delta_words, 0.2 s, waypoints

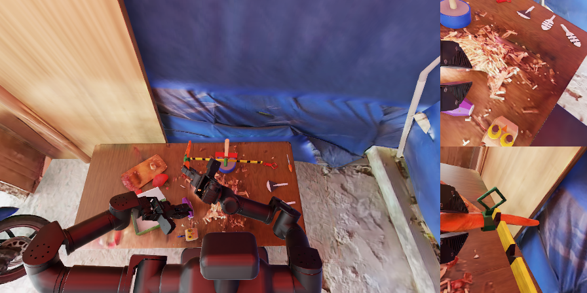R -180 1075 408, -55 56 62, 71 71 -1, 29. L -169 1114 209, 58 79 19, -56 56 -61, 19. Camera 1268, -1 90 44, 100 1 0

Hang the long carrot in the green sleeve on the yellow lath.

R right 6 down 1 near 1 cw 1 tipleft 1 close 29 L open 1
